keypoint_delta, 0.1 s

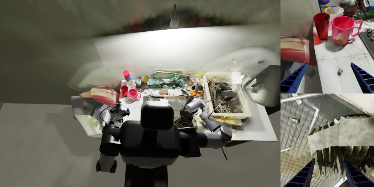R 381 1290 422, 0 100 1, 49 1 -87, 63. L -176 1245 516, 13 56 82, 98 3 -17, 103. Camera 1369, -1 88 47, 100 1 0

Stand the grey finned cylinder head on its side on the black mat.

R499505499503500495499500502
